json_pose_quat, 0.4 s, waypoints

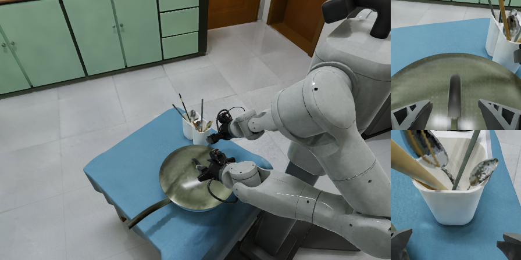R 375 -18 118, 66 -5 -75, -14 -99 -5, 79. L 273 186 208, 79 -22 -58, -26 -97 1, 41. Camera -91 651 1002, 46 -52 -72, -75 -66 0
{"right": {"position": [0.375, -0.018, 0.118], "rotation": [0.000, -0.932, 0.077, -0.354], "gripper": 0.079}, "left": {"position": [0.273, 0.186, 0.208], "rotation": [0.064, 0.880, -0.116, 0.456], "gripper": 0.041}}

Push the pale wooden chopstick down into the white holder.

{"right": {"position": [0.387, -0.023, 0.113], "rotation": [0.013, -0.933, 0.089, -0.349]}, "left": {"position": [0.281, 0.184, 0.201], "gripper": 0.039}}
